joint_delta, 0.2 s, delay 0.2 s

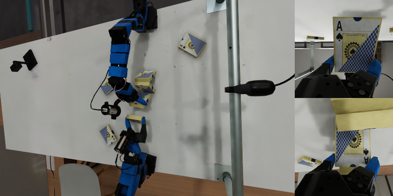R joints 8 38 -40 59 91, 23 33 86, 5 54 -84, -99 12 2, 65. L joints -4 -62 84 4 93, -7 98 98, -6 -89 -45, 100 -7 0, 65. Camera -251 -32 645, 36 7 -93, -93 -1 -36

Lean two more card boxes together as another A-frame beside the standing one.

R492461518457517460 L503551500438503459
